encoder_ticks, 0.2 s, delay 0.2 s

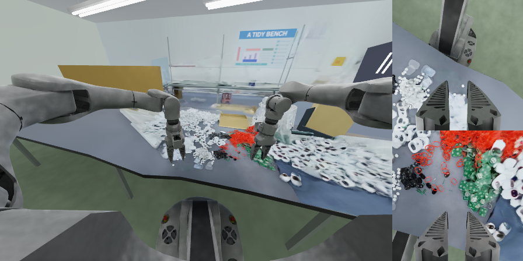R joints 13 -49 -108 -61 141 -79 -40, 279 -348 79, 0 0 -100, 7 -100 0, 59. L joints -11 42 106 -93 1 -20 -77, 254 138 84, 0 0 -100, -34 94 0, 59. Base. Camera -238 28 561, 87 0 -50, 1 -100 1
2196,1489,824,1351,3653,1145,1588,59,1923,2531,3252,995,2062,1817,1177,59,0,0,2048

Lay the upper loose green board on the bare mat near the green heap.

2196,1489,824,1351,3653,1145,1588,60,1923,2531,3252,995,2062,1817,1177,60,19,-2,2056
